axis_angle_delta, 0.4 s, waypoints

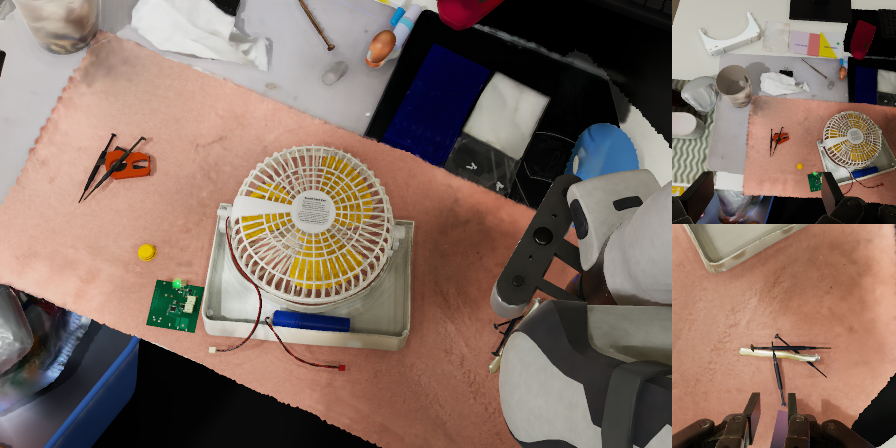R 401 -121 63, 1 3 -100, 98 -21 0, 26. L 346 351 394, 45 -2 -89, 0 -100 2, 88. Camera 153 48 867, 34 8 -94, 32 -95 4

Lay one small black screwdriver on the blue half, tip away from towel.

right position: 0.6 0.8 -3.3; rotation: -0.23 0.02 0.97 8.9; gripper: 2.6
